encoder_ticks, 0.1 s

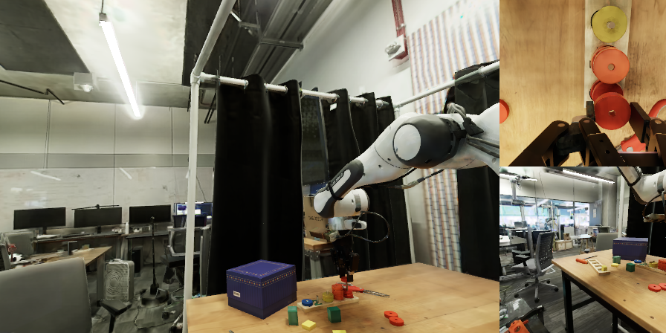R joints -15 32 1 -87 -1 119 83, 676 -174 79, 0 1 -100, 99 -13 -1, 36. Camera -44 499 369, 91 -40 14, -40 -92 -5
1877,2410,2057,1053,2036,3401,2998,36

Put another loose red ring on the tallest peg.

1876,2413,2057,1053,2036,3404,2997,0
